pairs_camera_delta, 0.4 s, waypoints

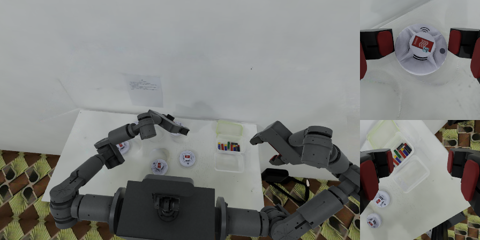R 410 148 1076, 1 25 97, 66 72 -20, 106. L -16 34 1423, 33 11 94, 78 53 -34, 74. Camera 1271, 1 -53 -85

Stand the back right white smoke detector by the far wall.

R: position x=+0 y=+0 z=-1 rotation rx=-0.1 ry=+0.1 rz=+0.1 | L: position x=+11 y=-21 z=+4 rotation rx=+2.6 ry=-2.9 rz=-6.5 grip=-12
